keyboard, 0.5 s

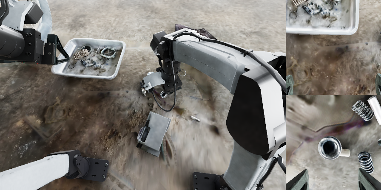R 76 492 284, 1 100 2, -32 -2 95, 57. L -273 252 253, 5 89 46, 99 -1 -10, 98. Camera 562, -5 89 45, 100 5 0

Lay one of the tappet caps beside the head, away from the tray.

R> f10 s1
